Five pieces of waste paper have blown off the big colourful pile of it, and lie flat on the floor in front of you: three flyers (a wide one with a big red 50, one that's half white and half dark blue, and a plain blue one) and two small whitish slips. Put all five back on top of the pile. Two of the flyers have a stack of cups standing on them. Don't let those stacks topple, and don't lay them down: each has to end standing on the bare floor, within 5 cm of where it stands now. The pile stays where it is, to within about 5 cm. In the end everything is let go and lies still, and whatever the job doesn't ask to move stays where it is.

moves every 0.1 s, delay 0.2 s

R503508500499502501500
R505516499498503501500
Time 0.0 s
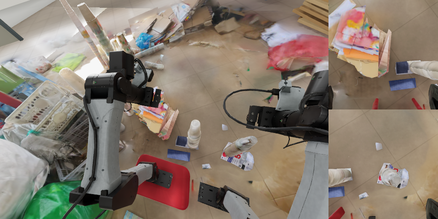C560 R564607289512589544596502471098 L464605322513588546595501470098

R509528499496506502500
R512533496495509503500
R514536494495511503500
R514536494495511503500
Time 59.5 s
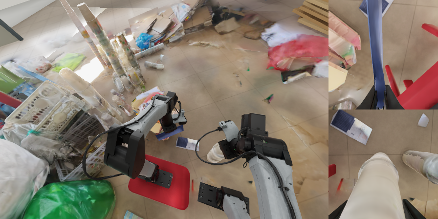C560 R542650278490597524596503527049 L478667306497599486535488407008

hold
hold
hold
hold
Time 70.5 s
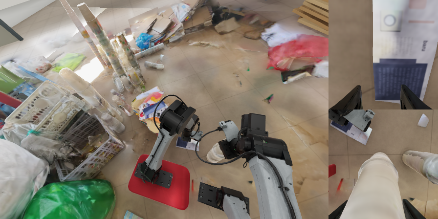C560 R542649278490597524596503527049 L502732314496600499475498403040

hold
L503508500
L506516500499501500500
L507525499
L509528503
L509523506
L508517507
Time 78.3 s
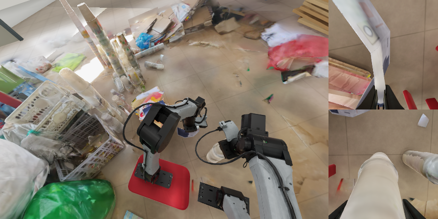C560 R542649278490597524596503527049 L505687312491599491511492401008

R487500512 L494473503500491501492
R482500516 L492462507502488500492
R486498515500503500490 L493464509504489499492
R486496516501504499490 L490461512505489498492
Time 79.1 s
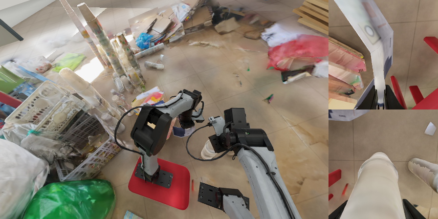C560 R533651285489597523595504530049 L498673312488598485527489404008

R472496530501505499490 L466471518505493497492
R471496530501505499490 L463476519505495497492
R473496528501505499490 L464480518505498497492
R476497526502505499490 L464483518505500497492
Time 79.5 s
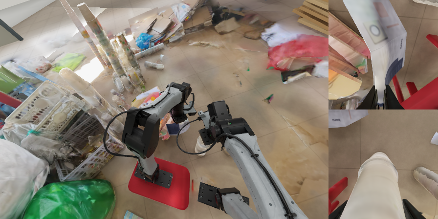C560 R523651293489597522595504531049 L488664318490599487539491408008

R477497525502505499490 L464485518505501497492
R479498523502505499490 L464487517505501497492
R485502518502504499490 L464489518505502497492
R491506512502504499490 L465491520506502497492
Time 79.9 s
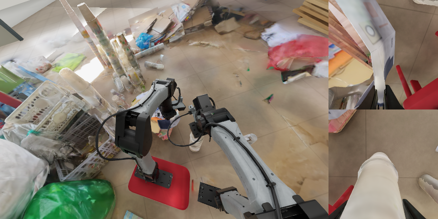C560 R514651301489597522595504530049 L475662323493599488544492411008

R496509507501503498490 L465495523506502497492
R498511504501502498490 L466501525505503497492
R500514501 L468505525504503498492
R502514497499502498490 L470512526502504498492
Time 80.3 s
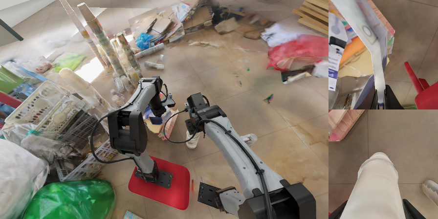C560 R511652305489596524596504528049 L464661328496599490547494412008

R502514494497502498490 L473515528501504498492
R502513495497502498490 L475514529502503498492
R502510496498501498537 L479513531502503499492
R502509496498501498537 L481513532501503499492
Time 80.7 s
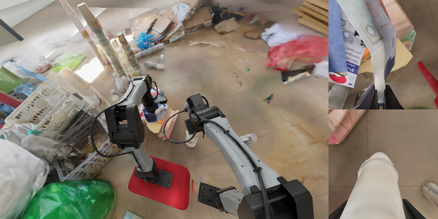C560 R511654306489596525596504528049 L453664337497600494547496412008

R502506495498501498524 L482516535501503499492
R502502495498501498500 L482519535500503499492
R502500495498501498500 L483519532
R502485496498501498500 L485520527
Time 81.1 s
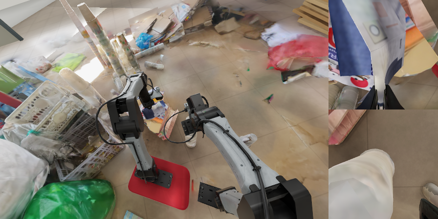C560 R511655306488596526596504528085 L446669349497600496547498412008

R501469498 L487520523
R500457503 L488521521
R499467504503501499500 L491516515
R502468504502503500500 L493515510
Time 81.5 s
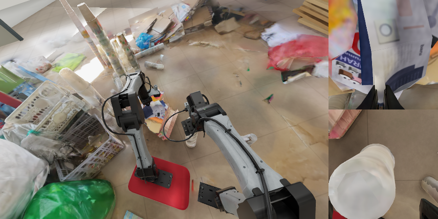C560 R511649304490597522596504527085 L441675359497600497546498411008

R505464503500505502500 L494514509
R504468505500504502500 L495511508
R513481514498508505493 L495514506
R523493518494512508493 L494515507
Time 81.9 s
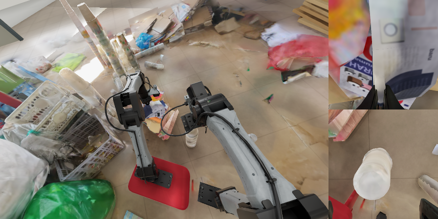C560 R511637305489597524596504527085 L439679363497600496546498411008

R524498518494512508500 L495514506
R523505518494510508500 L495513506
R523511518495508508500 L496512506
R525516518494508508500 L496511506
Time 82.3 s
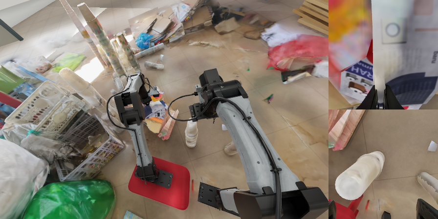C560 R520633311487597523598510514079 L438683364497600495545497411008

R524523517494506506489 L496511505
R523525517495504505489 L496512505
R522526516496503504495 L496511505
R522529514496503503500 L497510504
